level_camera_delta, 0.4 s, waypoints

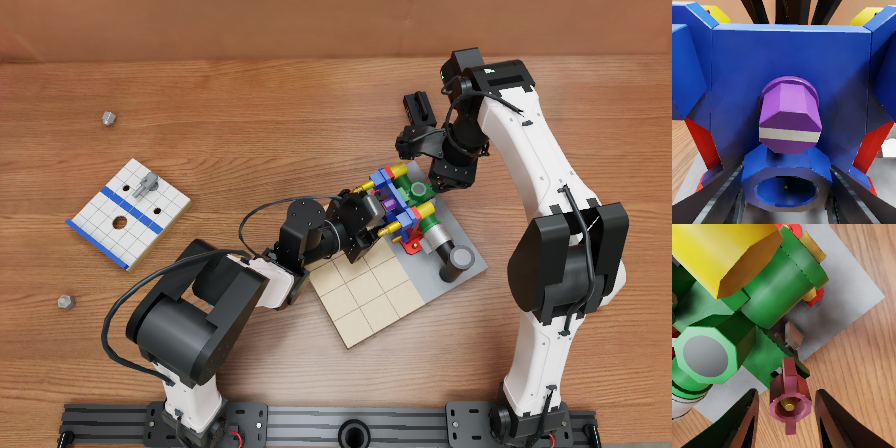R 183 757 372, -11 99 -6, 25 9 96, 35. L 83 789 318, 84 27 46, 48 0 -88, 44. Camera 888, 0 93 36, 100 0 0

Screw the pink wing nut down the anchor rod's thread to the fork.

R502502502501499500488 L500500499501501500456
